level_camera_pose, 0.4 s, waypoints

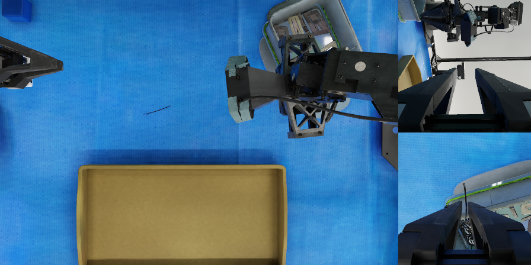R 163 595 67, -1 100 0, -10 0 99, 1. L -189 472 93, 100 0 2, 0 -100 0, 18. Camera 699, 2 100 0, 100 -2 0
R541649267499600500490500599001 L453618273600500502500400500018

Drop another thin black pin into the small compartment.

R565651274497600501488499599000 L453618273600500503500400500018
